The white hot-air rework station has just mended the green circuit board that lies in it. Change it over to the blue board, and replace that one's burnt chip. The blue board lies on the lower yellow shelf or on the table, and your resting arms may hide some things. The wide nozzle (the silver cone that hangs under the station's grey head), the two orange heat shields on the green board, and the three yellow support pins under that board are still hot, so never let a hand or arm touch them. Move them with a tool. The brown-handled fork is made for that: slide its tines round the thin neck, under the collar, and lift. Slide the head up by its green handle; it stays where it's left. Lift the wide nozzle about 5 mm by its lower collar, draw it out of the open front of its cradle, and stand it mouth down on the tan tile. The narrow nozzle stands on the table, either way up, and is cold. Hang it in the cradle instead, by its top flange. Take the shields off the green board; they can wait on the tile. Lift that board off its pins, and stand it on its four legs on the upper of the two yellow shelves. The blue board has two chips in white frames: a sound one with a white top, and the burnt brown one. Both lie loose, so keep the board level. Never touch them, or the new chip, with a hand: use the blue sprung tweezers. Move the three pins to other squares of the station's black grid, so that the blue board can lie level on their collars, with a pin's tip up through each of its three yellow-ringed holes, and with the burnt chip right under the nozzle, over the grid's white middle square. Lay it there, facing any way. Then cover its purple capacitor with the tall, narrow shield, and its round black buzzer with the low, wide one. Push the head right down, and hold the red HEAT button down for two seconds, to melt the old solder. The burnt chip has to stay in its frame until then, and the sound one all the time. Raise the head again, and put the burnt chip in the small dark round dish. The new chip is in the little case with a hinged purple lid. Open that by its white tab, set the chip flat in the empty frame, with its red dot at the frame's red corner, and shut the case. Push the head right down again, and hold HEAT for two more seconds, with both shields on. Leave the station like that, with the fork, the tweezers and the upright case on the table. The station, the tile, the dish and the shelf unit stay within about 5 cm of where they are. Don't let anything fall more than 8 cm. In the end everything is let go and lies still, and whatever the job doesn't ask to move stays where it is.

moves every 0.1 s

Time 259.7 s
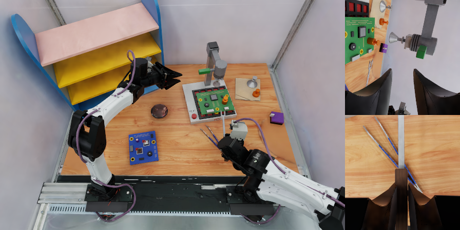C558 R552718343499562578599510494016 L503676407575531558524405520031

R509497525502505496490
R503495514502501498490
R500496508
R500497505
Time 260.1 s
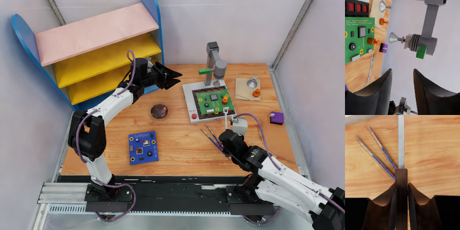C558 R554718348503562578599507491016 L503676407575531558524405520031

R500497504
R500497504
R500497504
R501497504
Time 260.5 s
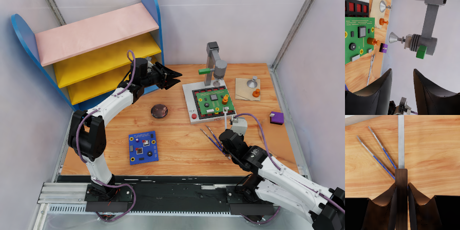C558 R554718348503562578599507491016 L503676407575531558524405520031

R501496503
R501496503
R500496502
R500496502
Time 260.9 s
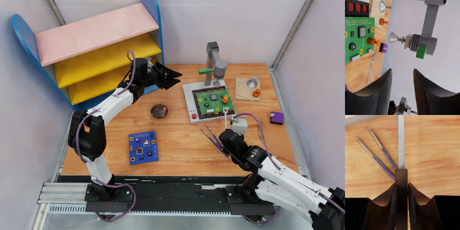C558 R554718348503562578599506491016 L503676407575531558524405520031

R500496502
R500495502
R500496502
R501498501
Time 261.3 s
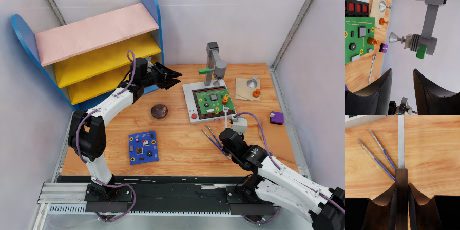C558 R554717349503561579599506491016 L503676407575531558524405520031

hold
hold
hold
R499501505
R498502510501498500490
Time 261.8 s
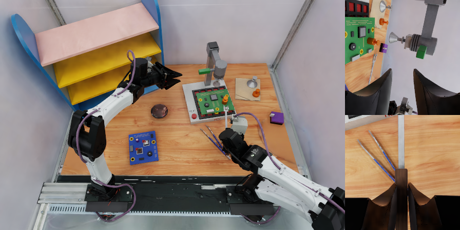C558 R554717349504561579599506490016 L503676407575531558524405520031

R500504510500499499490
R500505509499499499490
R498506503
R497506501498497501490
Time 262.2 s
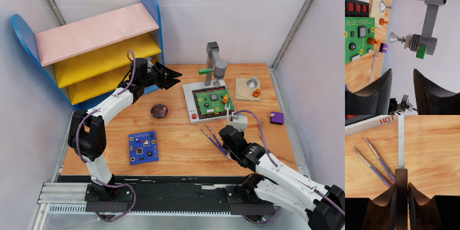C558 R556717352508560580599504488016 L503676407575531558524405520031

R496504499498497501490
R496505498498497501490
R496505497498497501490
R496505497498497501490
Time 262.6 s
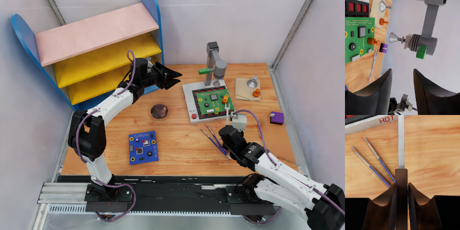C558 R556718353508560579599503488016 L503676407575531558524405520031

R496505497498497501490
R497504497498498501490
R499504498
R500504498
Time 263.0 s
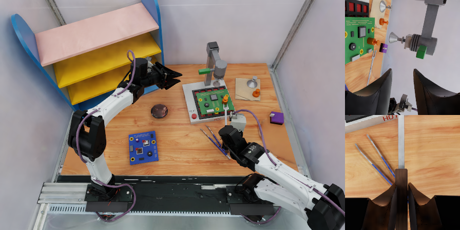C558 R555718352505561579599504490016 L503676407575531558524405520031

R501503499
R502503499
R502503499
R502503499
R502503499
R502502499
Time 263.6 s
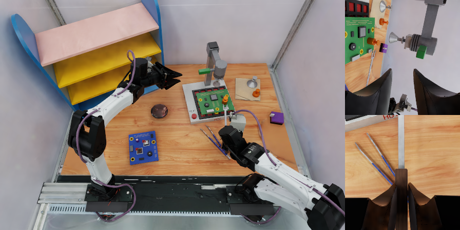C558 R555718352505562578599505490016 L503676407575531558524405520031

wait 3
R501500503
R502499506501501500490
R501499506
R499500504
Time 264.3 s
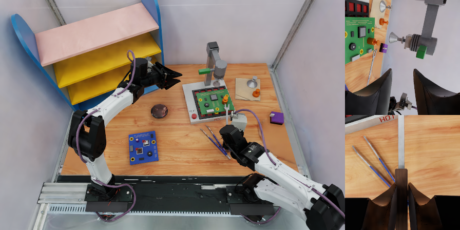C558 R556718353507561579599504488016 L503676407575531558524405520031

R497500502
R498500501
R498500501
R498501501
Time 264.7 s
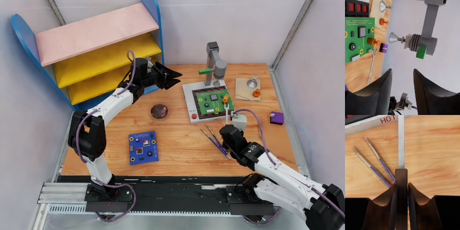C558 R556718354506561579599505489016 L503676407575531558524405520031

R498501501
hold
hold
hold
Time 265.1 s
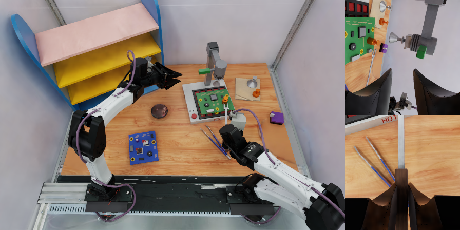C558 R555718354506561579599504489016 L503676407575531558524405520031

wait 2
R501499503
R501499507
R501499507
R499498505
R497496503
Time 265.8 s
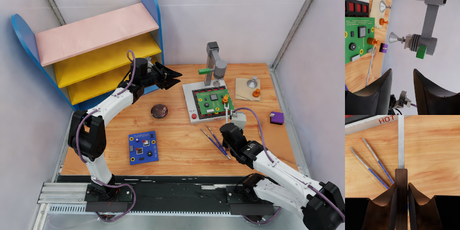C558 R556719355507562578599504489016 L503676407575531558524405520031

R497495502
R498495502
R498496502
R498496502
R498496502
R498496501
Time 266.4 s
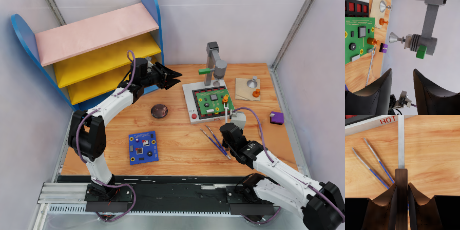C558 R556719355506562578599504489016 L503676407575531558524405520031

R499496501
R499496501
R499496501
R499496501
R499496501
R500496502
R499497501
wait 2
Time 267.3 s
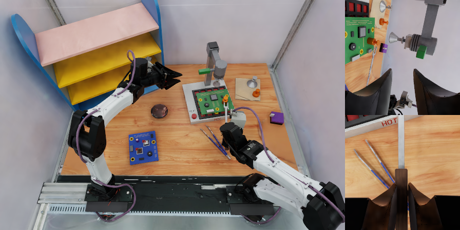C558 R555718356506561579599504489016 L503676407575531558524405520031

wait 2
R501499503499500499490
R501499507
R501499506
R500502504
R499503501
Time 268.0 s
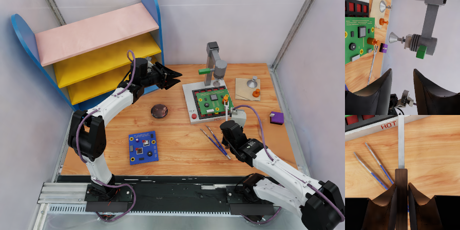C558 R556717357507562579599504489016 L503676407575531558524405520031

R498502501
R498502501
R498502501
R498502501
hold
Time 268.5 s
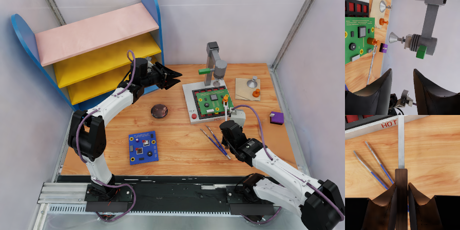C558 R555718357506562578599503490016 L503676407575531558524405520031

hold
hold
hold
R500499504499500499490
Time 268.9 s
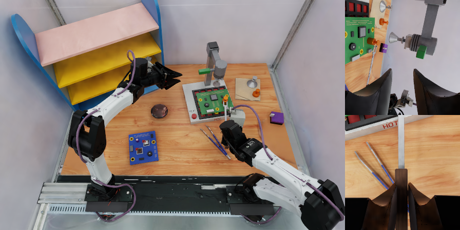C558 R555718357506562578599504490016 L503676407575531558524405520031

R500498507497499498490
R501497509497500498490
R501495509
R501497505
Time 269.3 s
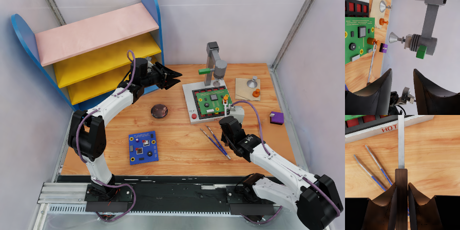C558 R555717360507564577599502490016 L503676407575531558524405520031

R501498502
hold
hold
hold
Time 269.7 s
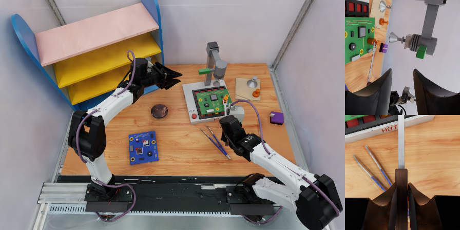C558 R555717360507564577600502490016 L503676407575531558524405520031

R500498504499500499490
R500497507498499499490
R501497510497499498490
R501498511497499498490
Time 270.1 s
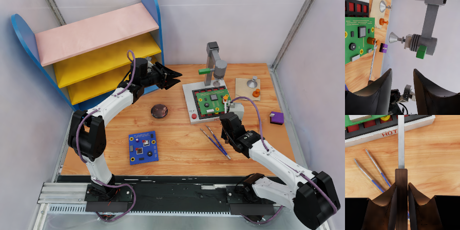C558 R556716363507565576599501490016 L503676407575531558524405520031

R501498509497499498490
R501499508
R501499504
hold
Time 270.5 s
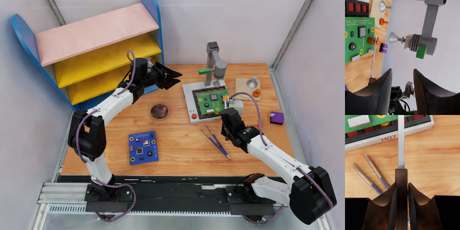C558 R556715366508566575600499490016 L503676407575531558524405520031

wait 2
R500497499501500501490
R500493499503500501490
R501488499504500502490
R501484499506500503490
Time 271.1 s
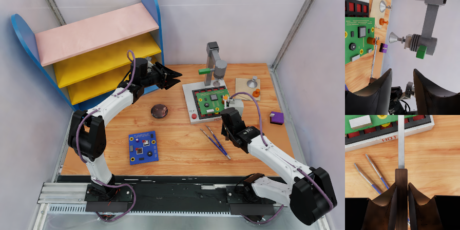C558 R556714366507565576600500491016 L503676407575531558524405520031

R500478499508500504490
R500474499509499505490
R502474502510498504490
R504474506510496504490
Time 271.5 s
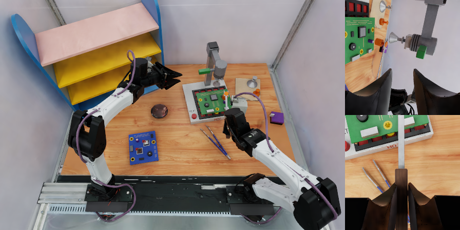C558 R556708366504559581600505492016 L503676407575531558524405520031

R514484519506496500490
R521494531504495498490
R531510538502495496490
R535523539501495496490
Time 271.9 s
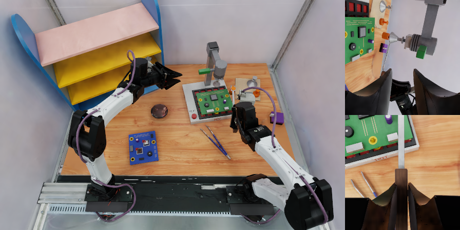C558 R566708374506559581599503490016 L503676407575531558524405520031

R535528538503495497490
R534532537504495498490
R532530537504495498490
R533524539505496498490
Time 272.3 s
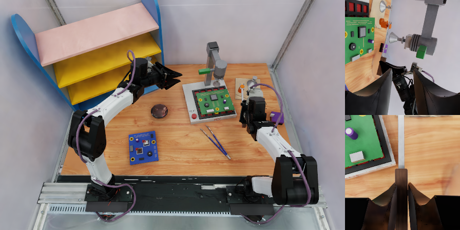C558 R580719384510560579599500488016 L503676407575531558524405520031

R525523530503497499490
R518522522501498500490
R507516513500498500490
R501512509500498501490
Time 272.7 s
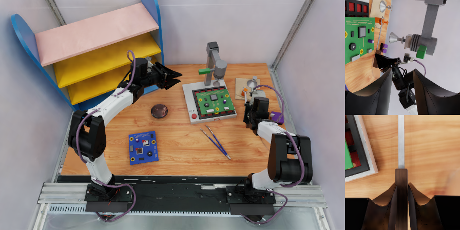C558 R587729388510565576599499488016 L503676407575531558524405520031

R497507506500498501490
R497506505
R497503504
R497501504
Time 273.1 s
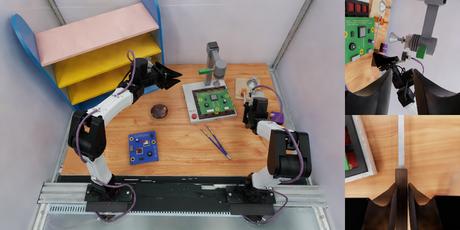C558 R587731389510565575599499488016 L503676407575531558524405520031

R497499502
R497499502
R497500501
R497500501
